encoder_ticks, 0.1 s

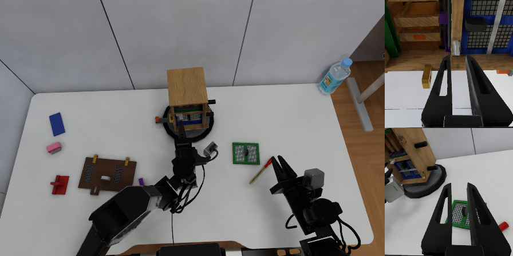R joints 11 71 -6 -62 6 17, 286 -259 178, 96 27 -8, 24 -92 -30, 18. L joints -52 131 -64 -71 54 92, 430 11 129, 100 6 0, 0 0 -100, 19. Camera 72 -12 879, 42 -1 -91, -5 -100 -1
2168,2855,1981,1339,2120,2241,18,1459,3538,1316,1243,2668,3098,19

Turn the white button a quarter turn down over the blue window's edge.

2168,2855,1981,1339,2120,2241,19,1460,3541,1311,1244,2665,3099,18
